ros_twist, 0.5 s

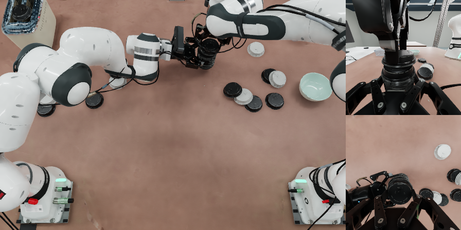R 549 -129 167, -1 4 -100, -21 -98 -4, 76. L 552 -128 102, 1 -97 -22, -100 -1 0, 84. Camera -97 15 1034, 36 1 -93, 0 -100 -1

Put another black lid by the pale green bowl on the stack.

right_twist: {linear: {x: -0.002, y: 0.016, z: -0.006}, angular: {x: 0.01, y: 0.00, z: -0.01}}
right_gripper: {position: 0.036}
left_twist: {linear: {x: 0.000, y: 0.000, z: 0.000}, angular: {x: 0.00, y: 0.00, z: 0.00}}
left_gripper: {position: 0.073}
